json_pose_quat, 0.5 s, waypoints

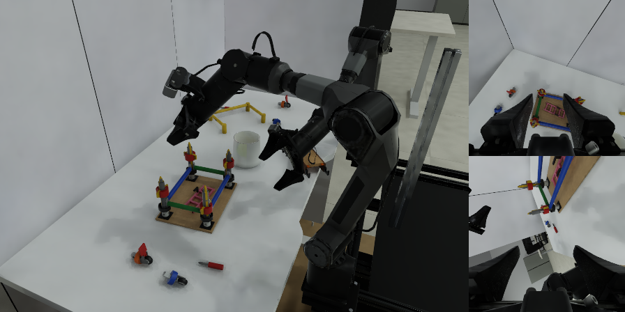R 173 154 135, 40 84 -36, -34 -23 -91, 99. L 368 261 259, 67 12 -73, 31 -94 13, 55. Camera -31 842 643, 34 -77 -55, -91 -41 0
{"right": {"position": [0.173, 0.154, 0.135], "rotation": [0.562, -0.781, 0.264, -0.065], "gripper": 0.099}, "left": {"position": [0.368, 0.261, 0.259], "rotation": [0.002, 0.916, 0.169, 0.365], "gripper": 0.055}}

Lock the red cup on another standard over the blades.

{"right": {"gripper": 0.100}, "left": {"position": [0.381, 0.256, 0.190], "rotation": [-0.036, 0.906, 0.319, 0.276], "gripper": 0.056}}
